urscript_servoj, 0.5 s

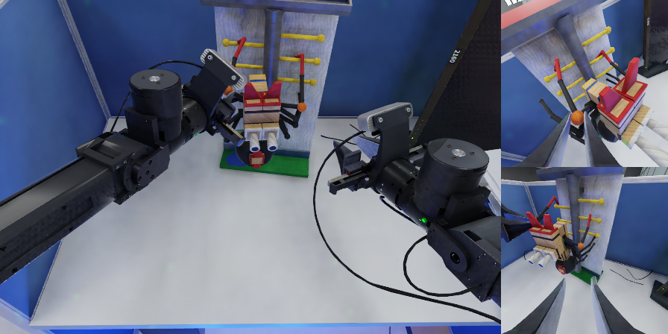R joints 15 64 52 3 -7 -2, 387 -175 302, 90 39 -22, 39 -92 0, 35. L joints -32 102 89 2 -1 26, 492 26 329, 84 -50 -20, -54 -74 -40, 17. Camera -2 2 703, 65 -3 -76, -3 -100 1
servoj([0.2547, 1.1177, 0.9000, 0.0522, -0.1174, -0.0362]) # right
rq_move(152) # right
servoj([-0.5633, 1.7811, 1.5594, 0.0272, -0.0122, 0.4542]) # left
rq_move(205) # left

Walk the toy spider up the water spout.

rq_move(151) # right
servoj([-0.5634, 1.7756, 1.5566, 0.0495, -0.0135, 0.4551]) # left
rq_move(224) # left
